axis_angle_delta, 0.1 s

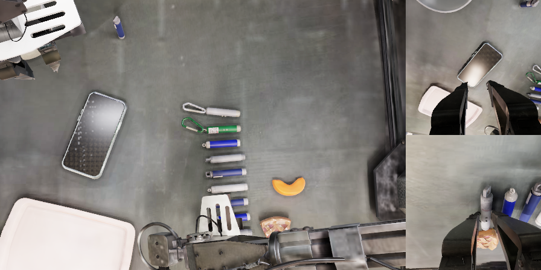R -71 -108 15, 3 -34 -94, 100 8 0, 12. L 167 183 201, 0 2 -100, 37 -93 -1, 25. Camera -3 1 701, 16 -7 -98, 0 -100 7

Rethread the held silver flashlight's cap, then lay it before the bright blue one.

right position: 0.0 -0.2 0.1; rotation: 0.93 0.34 -0.10 0.1; gripper: 0.0
left position: 0.0 0.0 0.0; gripper: 2.6
